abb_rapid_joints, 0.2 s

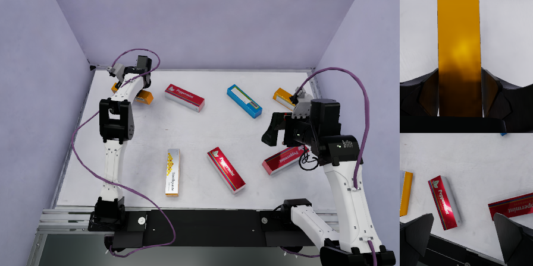R joints 3 53 66 -57 -17 6, 225 -239 267, 67 34 -66, 20 -94 -28, 87. L joints -7 147 128 -48 -45 -65, 572 345 58, 35 70 -63, 91 -41 6, 44. Camera -160 6 960, 49 1 -87, 0 -100 -1
T_ROB_R: MoveAbsJ [3.3,52.9,65.9,-57.2,-17.4,6.2], vmax, fine, tool0;
T_ROB_R: g_MoveTo 87.3;
T_ROB_L: MoveAbsJ [-6.6,147.0,128.5,-47.9,-45.1,-64.8], vmax, fine, tool0;
T_ROB_L: g_MoveTo 43.8;

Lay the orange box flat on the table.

T_ROB_R: MoveAbsJ [-1.6,70.4,78.5,-70.3,-36.8,-1.7], vmax, fine, tool0;
T_ROB_R: g_MoveTo 86.4;
T_ROB_L: MoveAbsJ [-12.3,131.5,109.1,-27.2,-44.1,-71.2], vmax, fine, tool0;
T_ROB_L: g_MoveTo 37.3;
